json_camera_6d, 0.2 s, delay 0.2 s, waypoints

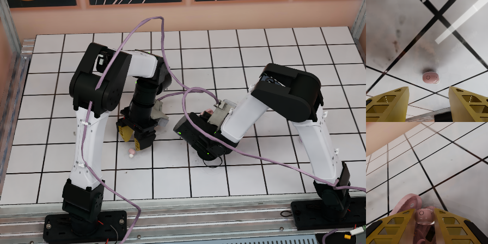R 88 -6 1469, 13 -42 90, 89 45 8, 21. L -137 56 1416, -24 82 52, 71 52 -48, 39. Camera 1124, 0 -67 -74
{"right": {"position": [0.088, -0.006, 1.469], "rotation": [0.441, -0.786, -0.433, 0.888, 0.452, 0.084], "gripper": 0.021}, "left": {"position": [-0.137, 0.056, 1.416], "rotation": [0.658, -0.254, 0.709, 0.712, 0.515, -0.477], "gripper": 0.039}}

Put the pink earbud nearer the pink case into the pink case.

{"right": {"position": [0.090, -0.004, 1.476], "rotation": [0.433, -0.793, -0.430, 0.891, 0.448, 0.070], "gripper": 0.011}, "left": {"position": [-0.137, 0.056, 1.415], "rotation": [0.659, -0.261, 0.706, 0.713, 0.515, -0.475], "gripper": 0.038}}
